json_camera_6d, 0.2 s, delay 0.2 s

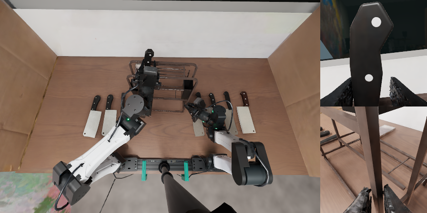R 152 -8 826, -72 -50 48, 67 -68 29, 11. L -42 -161 543, 10 -99 13, 99 11 9, 38. Camera 895, 1 -38 -93
{"right": {"position": [0.152, -0.008, 0.826], "rotation": [-0.177, -0.533, -0.828, 0.670, -0.681, 0.295], "gripper": 0.011}, "left": {"position": [-0.042, -0.161, 0.543], "rotation": [0.104, -0.124, -0.987, 0.990, 0.111, 0.090], "gripper": 0.038}}

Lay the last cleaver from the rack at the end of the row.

{"right": {"position": [0.152, -0.008, 0.826], "rotation": [-0.178, -0.532, -0.828, 0.671, -0.681, 0.293], "gripper": 0.000}, "left": {"position": [-0.042, -0.161, 0.543], "rotation": [0.104, -0.124, -0.987, 0.990, 0.111, 0.090], "gripper": 0.000}}
